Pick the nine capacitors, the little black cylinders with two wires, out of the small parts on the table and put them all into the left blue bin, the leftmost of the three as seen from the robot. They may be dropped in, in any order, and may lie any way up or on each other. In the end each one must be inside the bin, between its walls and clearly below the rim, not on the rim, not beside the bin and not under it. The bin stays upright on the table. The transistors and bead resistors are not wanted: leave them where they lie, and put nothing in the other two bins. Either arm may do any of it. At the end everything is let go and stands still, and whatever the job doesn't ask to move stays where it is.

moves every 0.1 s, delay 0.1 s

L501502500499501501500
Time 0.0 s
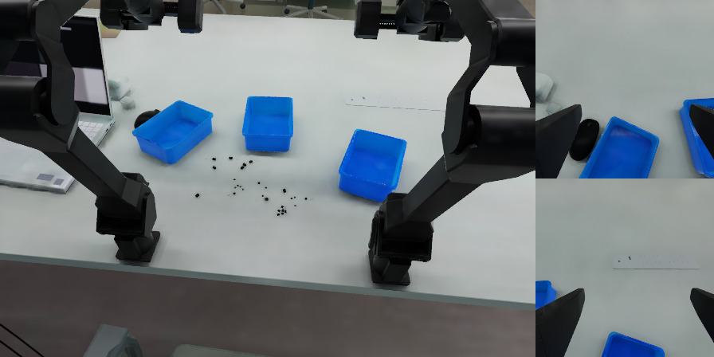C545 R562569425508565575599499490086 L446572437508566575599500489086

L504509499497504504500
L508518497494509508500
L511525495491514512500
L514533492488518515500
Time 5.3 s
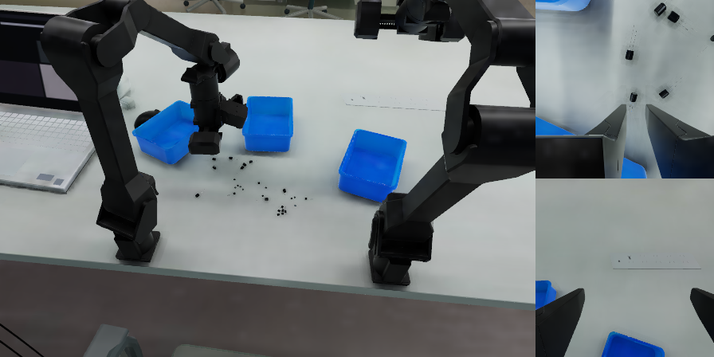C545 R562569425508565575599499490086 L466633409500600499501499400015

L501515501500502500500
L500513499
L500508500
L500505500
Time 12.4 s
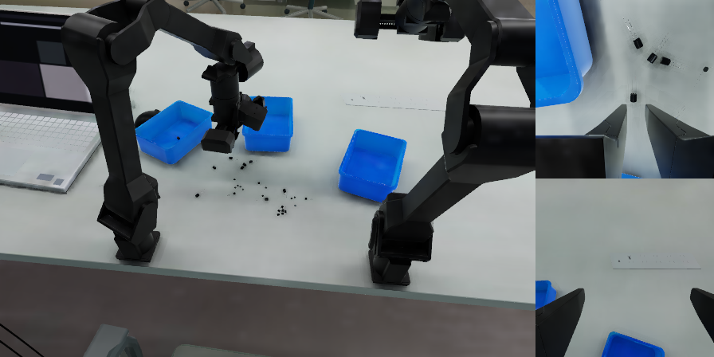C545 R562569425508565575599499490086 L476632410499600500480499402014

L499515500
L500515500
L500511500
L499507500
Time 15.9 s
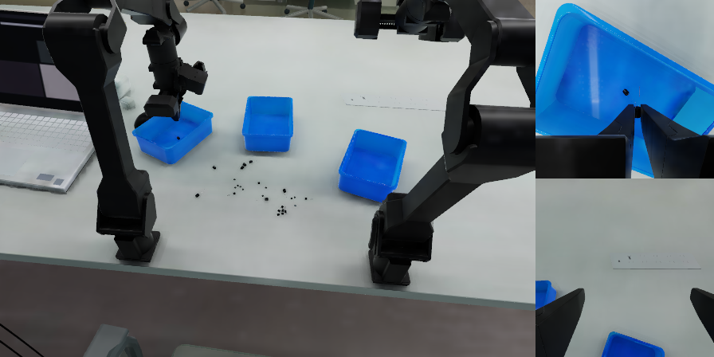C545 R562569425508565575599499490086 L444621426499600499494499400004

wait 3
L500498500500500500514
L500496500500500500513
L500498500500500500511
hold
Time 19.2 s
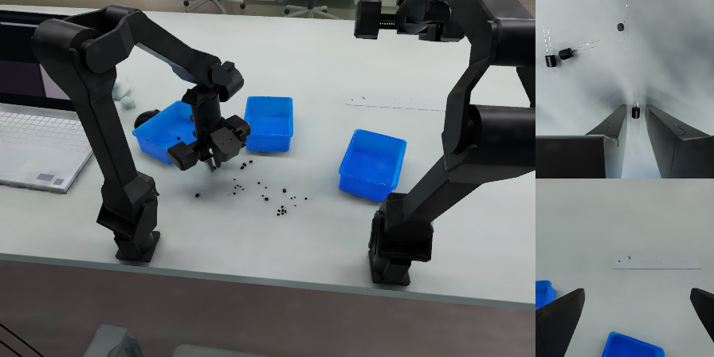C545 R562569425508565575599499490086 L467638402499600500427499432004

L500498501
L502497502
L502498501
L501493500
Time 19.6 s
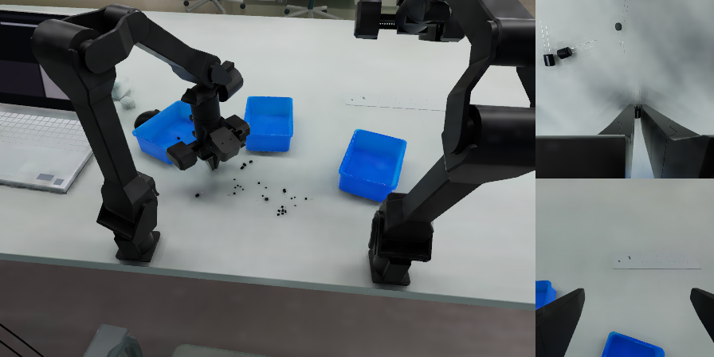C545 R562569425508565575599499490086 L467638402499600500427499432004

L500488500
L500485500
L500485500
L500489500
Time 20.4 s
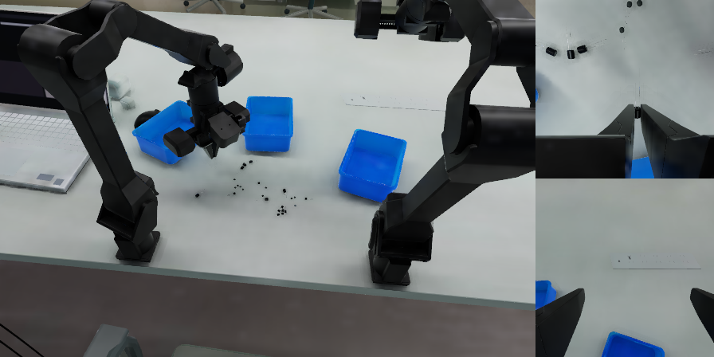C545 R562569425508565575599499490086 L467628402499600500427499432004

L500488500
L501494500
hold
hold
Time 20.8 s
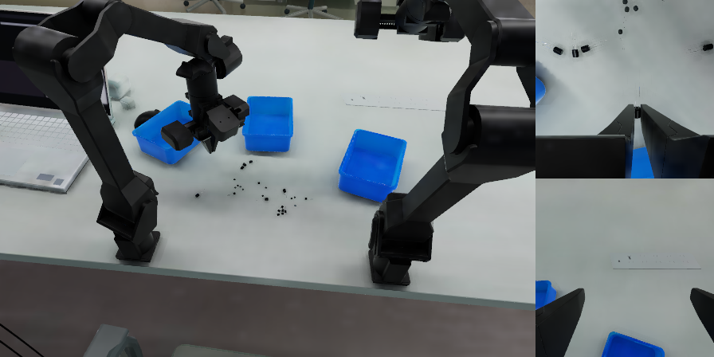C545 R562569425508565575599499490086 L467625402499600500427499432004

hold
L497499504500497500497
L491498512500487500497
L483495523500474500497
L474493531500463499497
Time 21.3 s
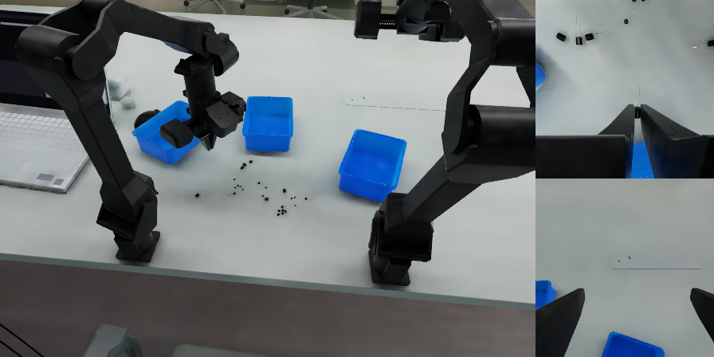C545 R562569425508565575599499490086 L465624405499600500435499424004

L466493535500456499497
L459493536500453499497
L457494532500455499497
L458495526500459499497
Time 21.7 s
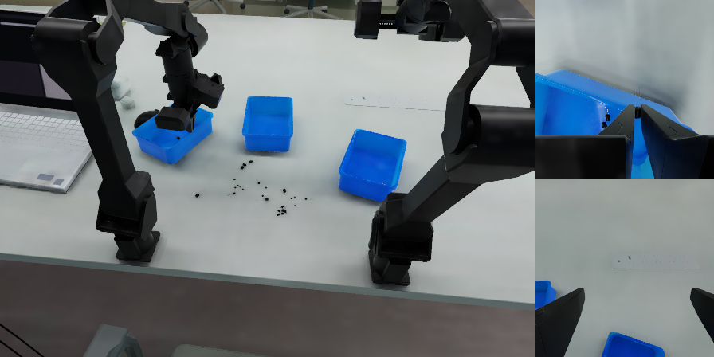C545 R562569425508565575599499490086 L449622420500600500498500400004

L465496519500467499497
L478498511500480500497
L491499504500492500497
hold
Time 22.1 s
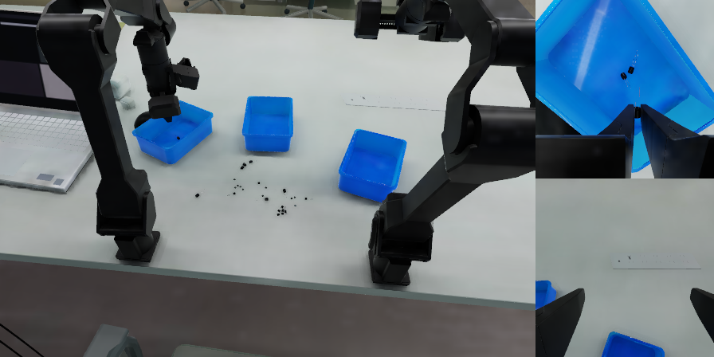C545 R562569425508565575599499490086 L439621424500600500529500404004

hold
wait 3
L500499501500500500514
L500497501500500500513
L500498500500500500511
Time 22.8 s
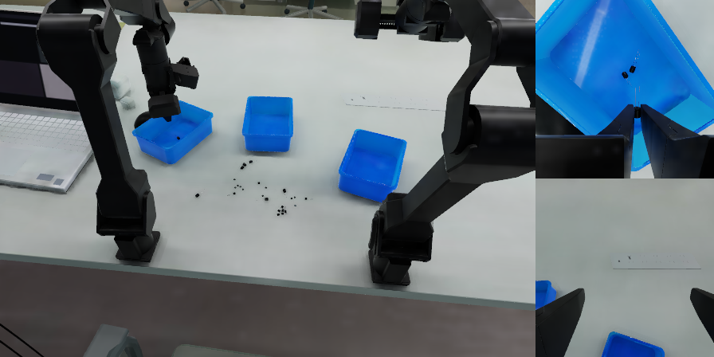C545 R562569425508565575599499490086 L439621425500600500529500404012

hold
hold
hold
L506500500
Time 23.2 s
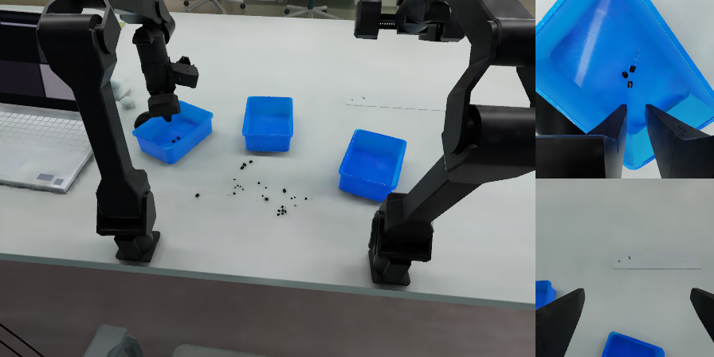C545 R562569425508565575599499490086 L439620425500600500529500404015

L523502499
L544505496
L561508490
L572510482499500499500
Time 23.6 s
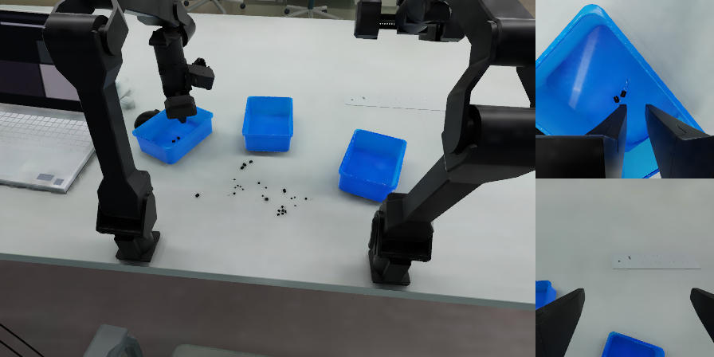C545 R562569425508565575599499490086 L454622423499600500529500404015

L574510475
L570509468
L561508465499499499500
L546506469
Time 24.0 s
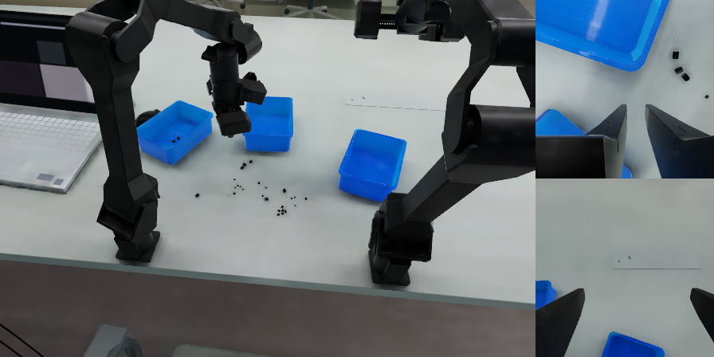C545 R562569425508565575599499490086 L482625412499600500529500404015

L527505480
L511502492
L502501498
hold
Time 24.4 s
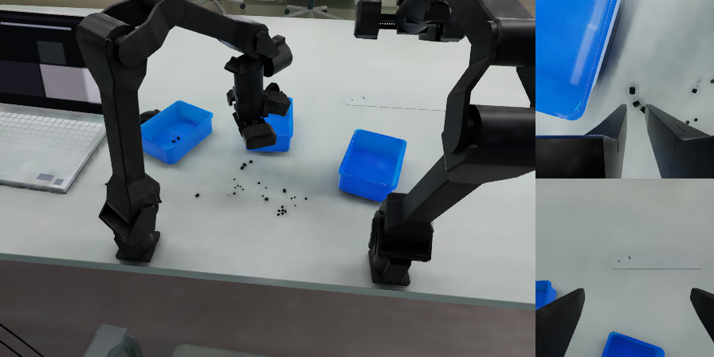C545 R562569425508565575599499490086 L488626407500600500530500405015

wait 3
L500507500500503500500
L501513501500505500500
L500509501500504500500
L500508500
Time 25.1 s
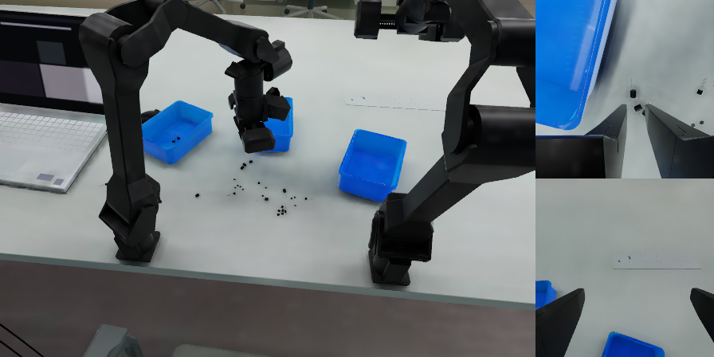C545 R562569425508565575599499490086 L489629407500600500526500403015

L500511500
L500515500
L500515500
L500515500
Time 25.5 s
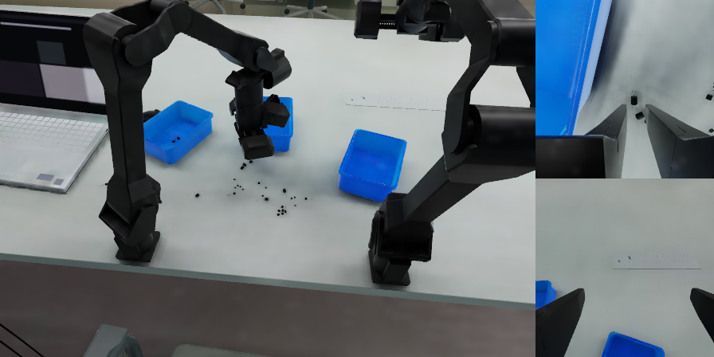C545 R562569425508565575599499490086 L488634407500600500525500403015

L500514500
L501510500
L500507500
L500503501500500500485
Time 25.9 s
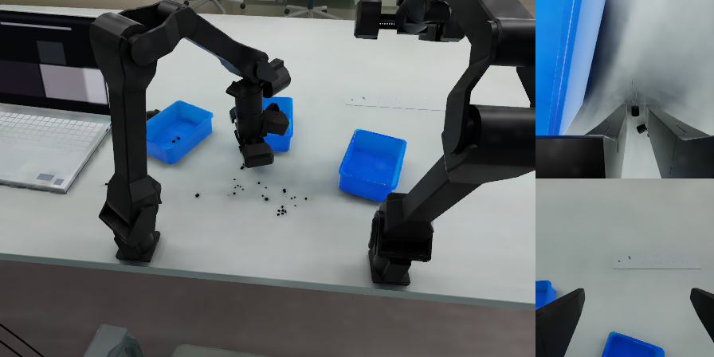C545 R562569425508565575599499490086 L488639407500600500525500403015

L500501501500500500485
L501498501
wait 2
L500494500
L500488500
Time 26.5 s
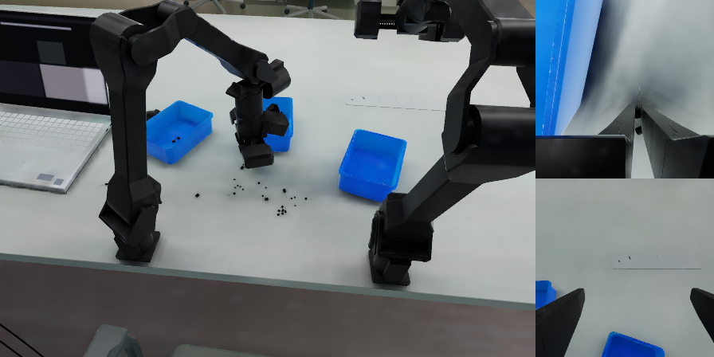C545 R562569425508565575599499490086 L488638407500600500525500403004

L501484501
L500485500
L500484500
L500490500
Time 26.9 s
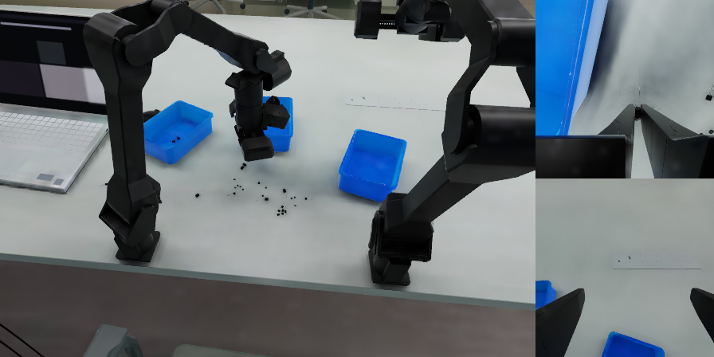C545 R562569425508565575599499490086 L488633407500600500525500403004

L500490500
L500488501
L501484501
L501484500
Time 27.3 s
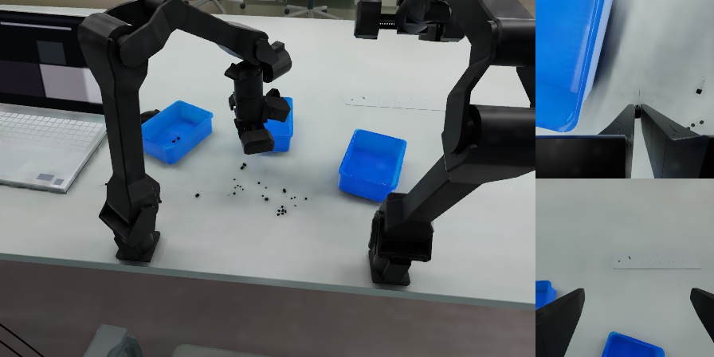C545 R562569425508565575599499490086 L488628406500600499525500403004

L501484501
L500490501
L500496501
hold
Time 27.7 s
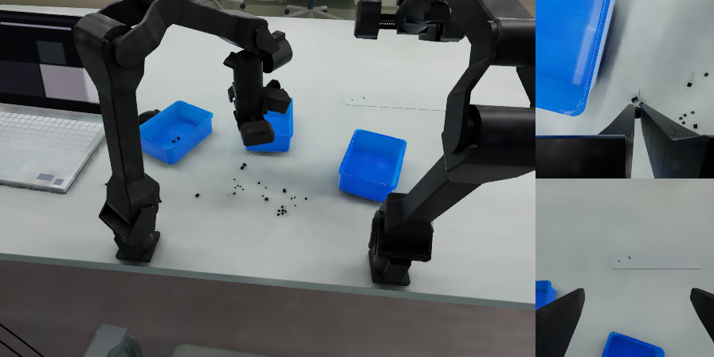C545 R562569425508565575599499490086 L488624407500600500525500403004

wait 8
L496500504500497500497
L485499515500488500497
L469498528500477500497
L453496538500468500497
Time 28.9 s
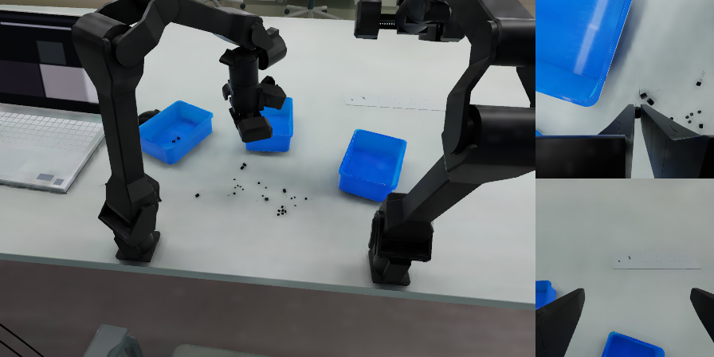C545 R562569425508565575599499490086 L483623412500600500540500408004

L441496541500462499497
L433496538500459499497
L431496531500460499497
L435497523500464500497
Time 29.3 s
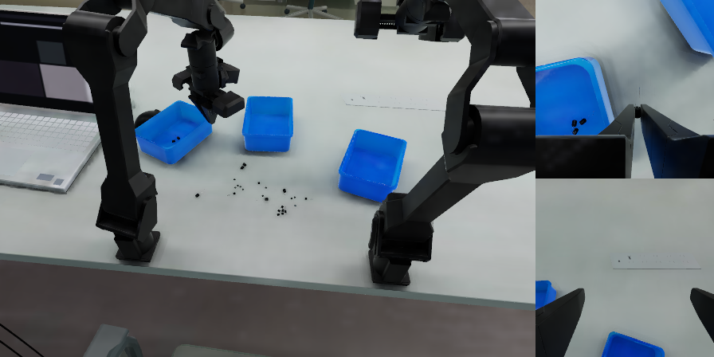C545 R562569425508565575599499490086 L457622427500600500582500443004

L447498515499472500497
L466498508500482500497
L486499503500492500497
hold
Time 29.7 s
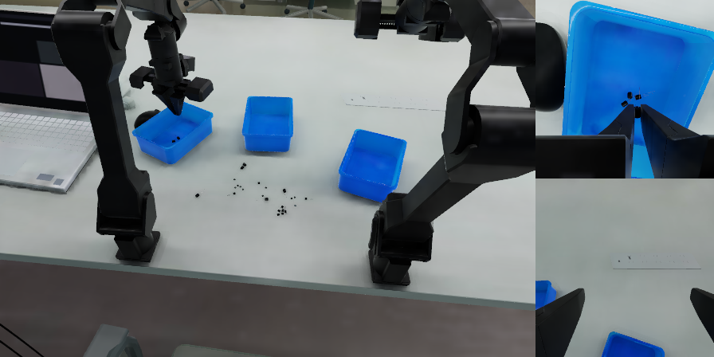C545 R562569425508565575599499490086 L443621430500600500594500467004

hold
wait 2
L501499500500501499514
L500497499500500500513
L500498500500500500511
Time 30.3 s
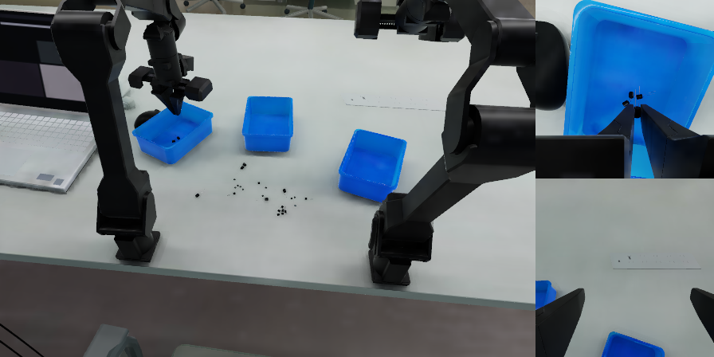C545 R562569425508565575599499490086 L443621430500600500595500467012

hold
hold
hold
L503499497
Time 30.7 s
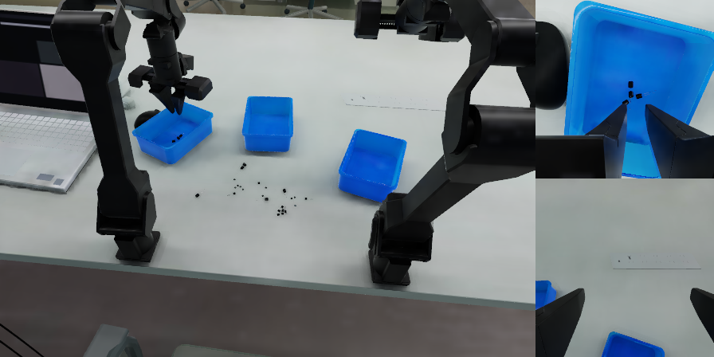C545 R562569425508565575599499490086 L443620431500600500595500467014

L513500486500502500500
L524501471500505500500
L531503457500507500500
L532506446500507499500
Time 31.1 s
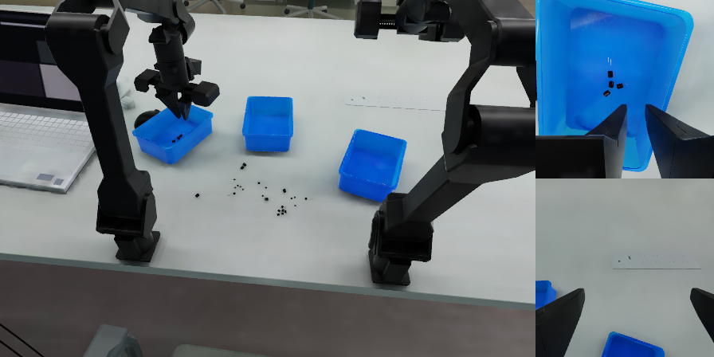C545 R562569425508565575599499490086 L449620423500600500593500463014

L530510439499508499500
L524514435499509500500
L516518436500509500500
L508520441500508500500
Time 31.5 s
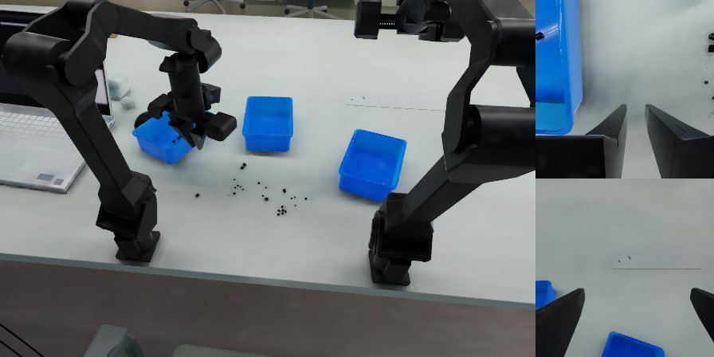C545 R562569425508565575599499490086 L460624399500600500588500452014

L502520450499507500500
L499517463500505500500
L499511478
L499505491
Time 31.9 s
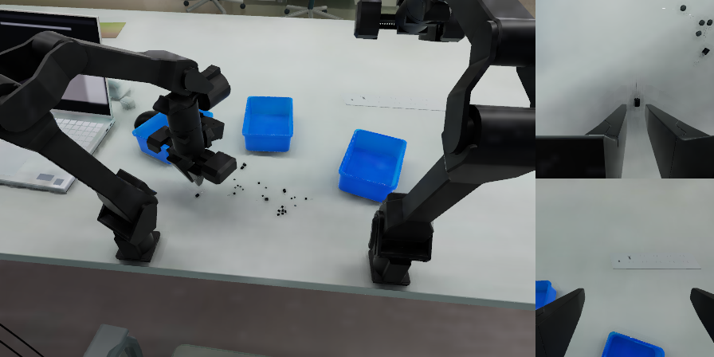C545 R562569425508565575599499490086 L461631380500600500583500445014

hold
hold
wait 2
L501506500499501500500
L500511500500502500500
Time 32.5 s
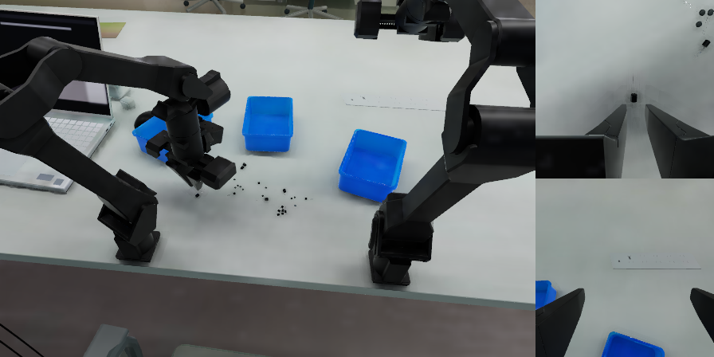C545 R562569425508565575599499490086 L461632380500600500583500445014

L500513500
L500512499500501500500
L500511500
L500509500499501500500
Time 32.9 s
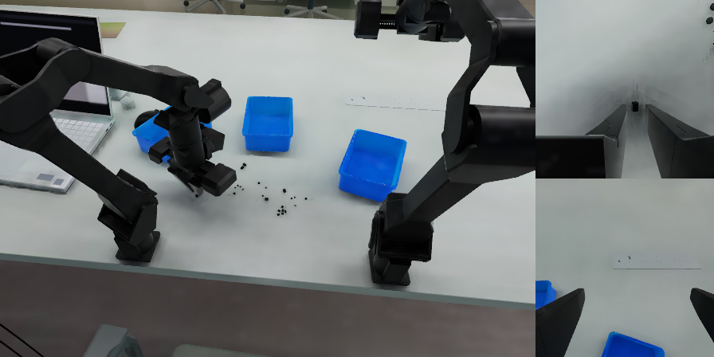C545 R562569425508565575599499490086 L461636380500600500582500443014

L500507500
L500505500
L499503499500500500486
L499502499500500500486
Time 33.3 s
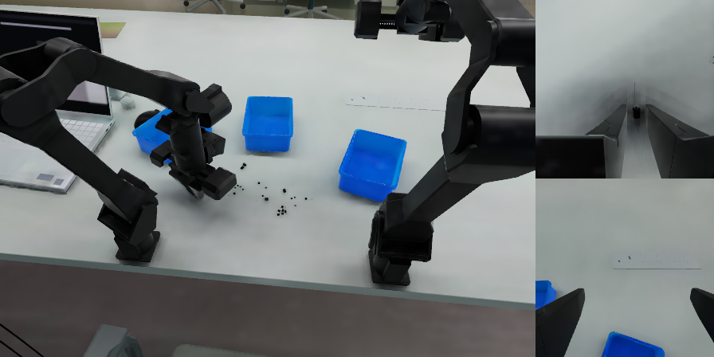C545 R562569425508565575599499490086 L461638380500600500582500443005

L499501499500500501495
L500500500500500500500
L500500500
hold
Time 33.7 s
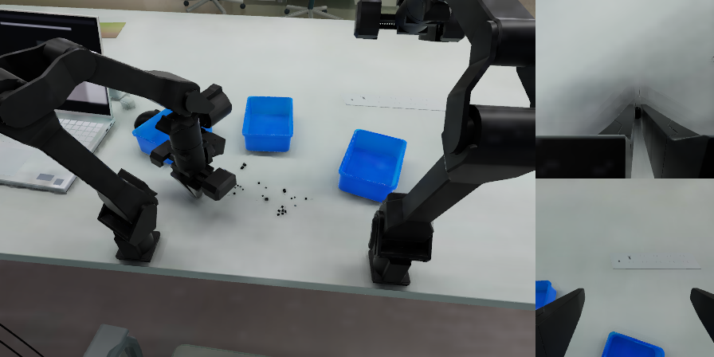C545 R562569425508565575599499490086 L460638380500600500582500442004

hold
hold
hold
L500494500
L500488499
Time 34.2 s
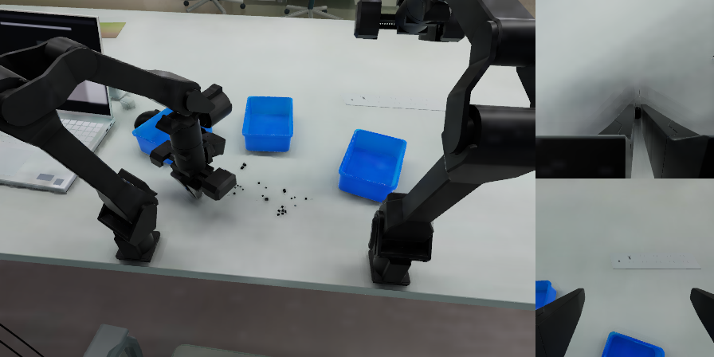C545 R562569425508565575599499490086 L460638380499600500582500442004

L500485500
L500484501
L500488501
L500495500
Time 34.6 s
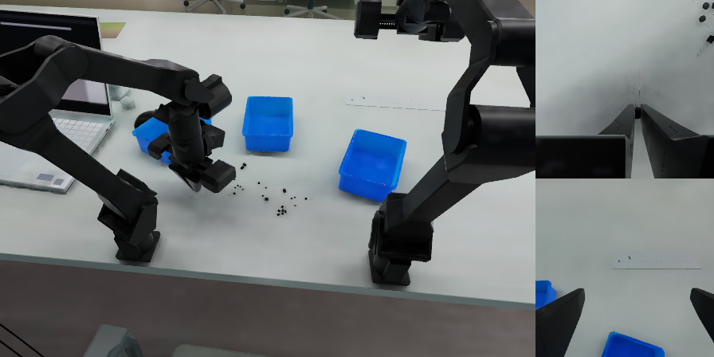C545 R562569425508565575599499490086 L460632379499600499582500442004

hold
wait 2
L500497505501498499497
L501491518501493499497
L498485535500486500497
